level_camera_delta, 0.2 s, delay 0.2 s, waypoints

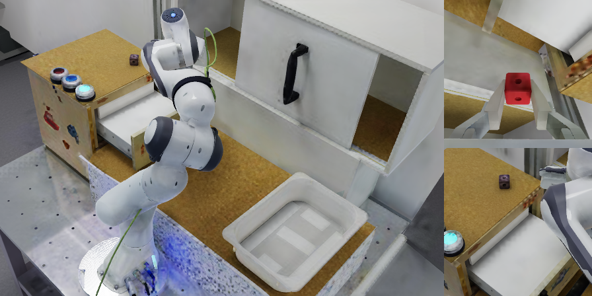R -86 977 1573, 9 88 47, -97 -2 22, 33. Camera 1262, 4 65 76, 100 -6 0

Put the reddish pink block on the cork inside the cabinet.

R533482551505518496467
